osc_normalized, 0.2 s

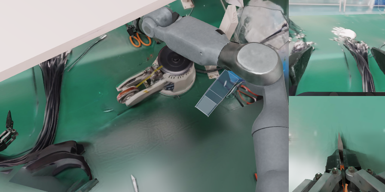R 776 -168 17, 52 15 -84, 26 -97 -1, 8. L 540 335 236, 93 -26 -28, -27 -96 2, 88. Camera 116 46 1174, 31 -13 -94, -38 -92 0

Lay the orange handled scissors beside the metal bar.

[0.007, -0.009, -0.021, 0.002, 0.020, -0.004, 1.00, 0.000, 0.000, 0.000, 0.000, 0.000, 0.000, -1.00]
